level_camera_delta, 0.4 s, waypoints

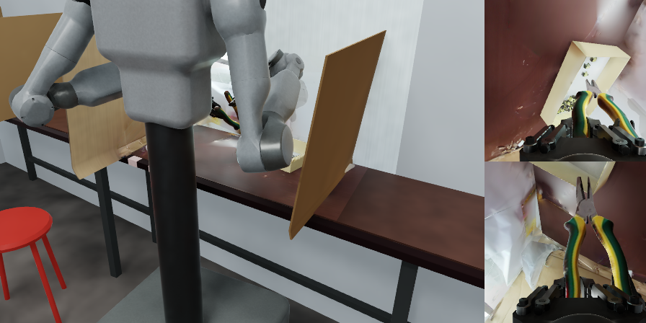R -36 391 1404, -53 50 69, -46 51 -72, 21. L -68 422 1359, 78 60 17, 23 -52 82, 20. Camera 604, 0 40 92, 100 0 0

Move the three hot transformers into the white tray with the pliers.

R499499500501500500517 L501498500500500499480
